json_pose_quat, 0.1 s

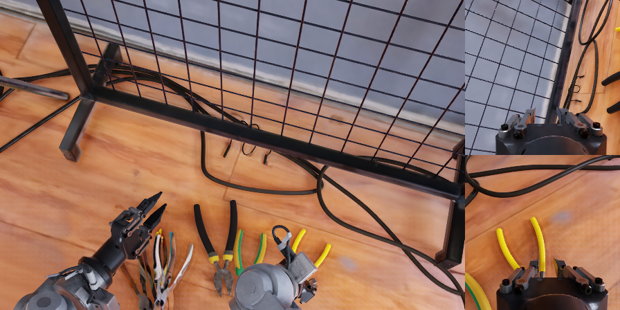R 404 -115 17, 33 -34 -88, -70 -71 1, 24. L 465 197 205, 86 -44 -25, -36 -19 -91, 34. Camera 122 15 1254, 40 5 -92, 12 -99 0
{"right": {"position": [0.404, -0.115, 0.017], "rotation": [0.096, 0.897, -0.369, 0.226], "gripper": 0.024}, "left": {"position": [0.465, 0.197, 0.205], "rotation": [0.224, -0.521, 0.595, -0.570], "gripper": 0.034}}

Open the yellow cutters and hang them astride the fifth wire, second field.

{"right": {"position": [0.408, -0.112, 0.017], "rotation": [0.091, 0.899, -0.366, 0.225], "gripper": 0.000}, "left": {"rotation": [0.224, -0.520, 0.595, -0.570], "gripper": 0.032}}
